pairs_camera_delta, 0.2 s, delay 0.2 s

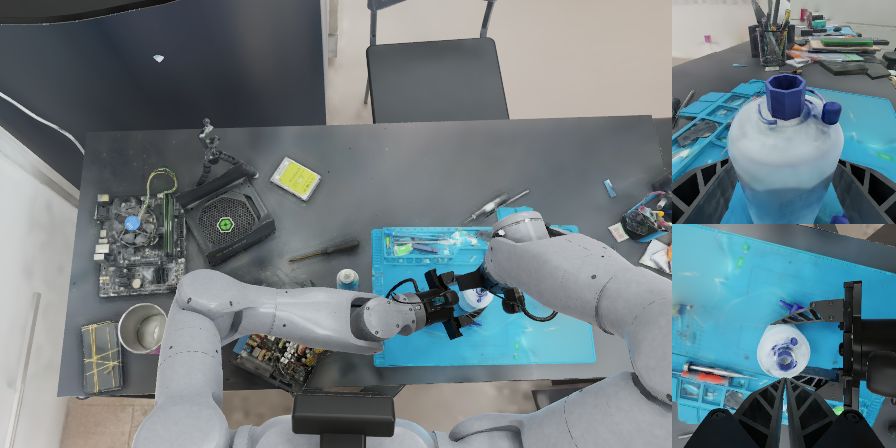R 282 114 1050, 1 31 95, -97 22 -6, 0. L 288 147 1154, 88 -18 45, 33 90 -29, 59. Camera 1197, -1 -31 -95

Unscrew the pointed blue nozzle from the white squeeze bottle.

R: position x=+12 y=-6 z=-6 rotation rx=+0.7 ry=-4.3 rz=-10.9 grip=+18 | L: position x=-8 y=-12 z=-3 rotation rx=+0.1 ry=-1.4 rz=-4.0 grip=-11
